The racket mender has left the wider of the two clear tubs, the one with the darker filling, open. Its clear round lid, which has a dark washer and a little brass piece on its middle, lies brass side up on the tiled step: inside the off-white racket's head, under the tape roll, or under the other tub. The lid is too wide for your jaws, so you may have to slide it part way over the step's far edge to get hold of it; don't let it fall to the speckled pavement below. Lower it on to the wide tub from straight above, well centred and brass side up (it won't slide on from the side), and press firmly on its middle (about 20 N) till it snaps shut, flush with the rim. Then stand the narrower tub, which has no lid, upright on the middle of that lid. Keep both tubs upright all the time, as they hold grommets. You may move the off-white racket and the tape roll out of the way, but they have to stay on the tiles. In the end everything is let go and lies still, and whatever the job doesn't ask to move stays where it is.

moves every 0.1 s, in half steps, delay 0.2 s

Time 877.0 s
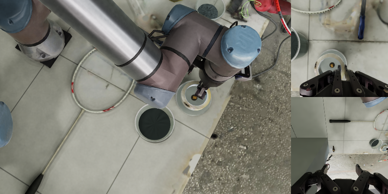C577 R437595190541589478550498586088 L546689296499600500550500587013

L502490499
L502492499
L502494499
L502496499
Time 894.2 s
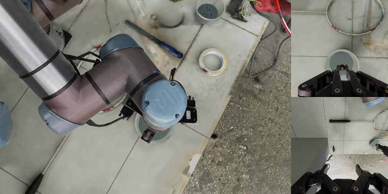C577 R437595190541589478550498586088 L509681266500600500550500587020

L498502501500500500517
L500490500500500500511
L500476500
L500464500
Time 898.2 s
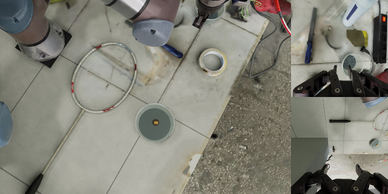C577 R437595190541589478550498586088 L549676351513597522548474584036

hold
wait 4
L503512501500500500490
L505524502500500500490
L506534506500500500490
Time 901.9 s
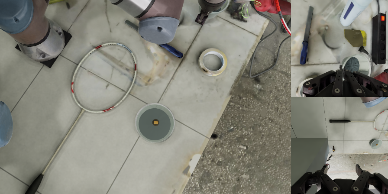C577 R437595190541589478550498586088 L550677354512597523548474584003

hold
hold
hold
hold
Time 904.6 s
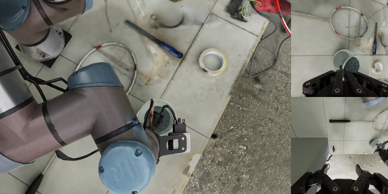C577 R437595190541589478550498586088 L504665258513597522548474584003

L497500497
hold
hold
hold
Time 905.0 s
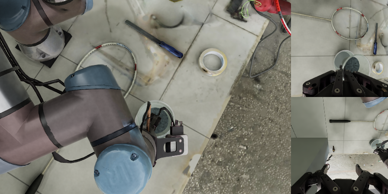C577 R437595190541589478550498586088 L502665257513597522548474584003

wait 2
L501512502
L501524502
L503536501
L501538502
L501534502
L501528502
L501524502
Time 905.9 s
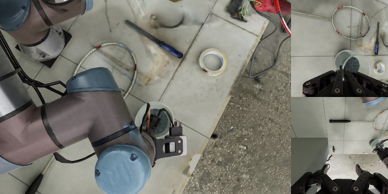C577 R437595190541589478550498586088 L503668257513597522548474584003

L501520502
L501516502
L501514502
L501510502500500500530
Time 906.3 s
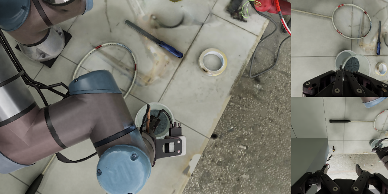C577 R437595190541589478550498586088 L503670257513597522548474584003

L501508502500500500530
L501506502500500500530
L501504502502500499530
L498492501502500499516
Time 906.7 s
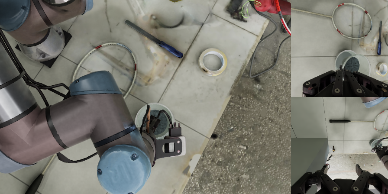C577 R437595190541589478550498586088 L503671257513597522548475584010

L497478497
L496466495
L494456489
L493450487
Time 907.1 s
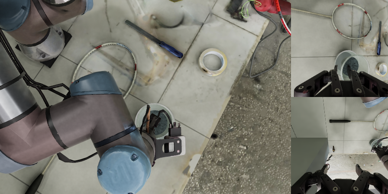C577 R437595190541589478550498586088 L503671257513596523548474584032

L493448487
L493448487
L493448487
L494458489
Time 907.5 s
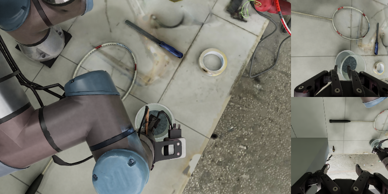C577 R437595190541589478550498586088 L502666256513596523548473584032

L494458489498500501540
L494458489498500501540
L493454487498500501540
L493450487498500501540
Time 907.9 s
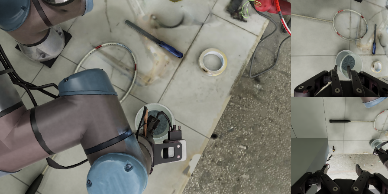C577 R437595190541589478550498586088 L501660255513596523548474584032

L493448487500500500540
L493448487500500500525
L493448487500500500515
L492448488500500500515
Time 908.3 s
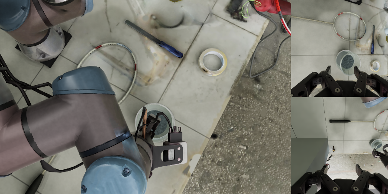C577 R437595190541589478550498586088 L501655254513597523548474584072

L494456489
L495468491
L496478495
L497486497
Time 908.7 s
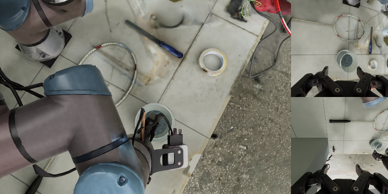C577 R437595190541589478550498586088 L500650252513596523548474584087

L497492497
L499494498
L499494498
L499496498
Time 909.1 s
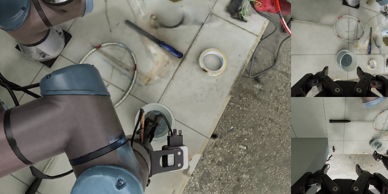C577 R437595190541589478550498586088 L500649252513596523548474584087

hold
hold
hold
hold
hold
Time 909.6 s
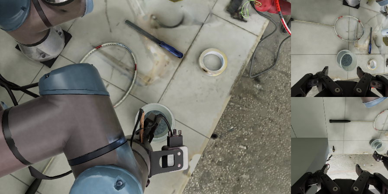C577 R437595190541589478550498586088 L500648252513597523548474584087

hold
hold
hold
hold
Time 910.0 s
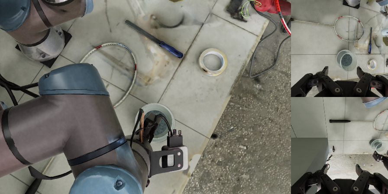C577 R437595190541589478550498586088 L500648252513597523548474584087

hold
hold
hold
hold
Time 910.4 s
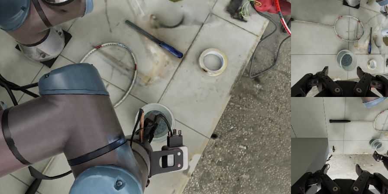C577 R437595190541589478550498586088 L500648252513597523548474584087

hold
hold
hold
hold
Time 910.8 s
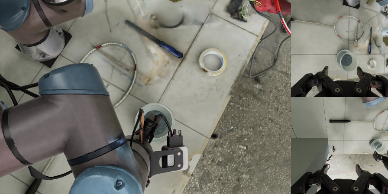C577 R437595190541589478550498586088 L500648252513597523548474584087

done
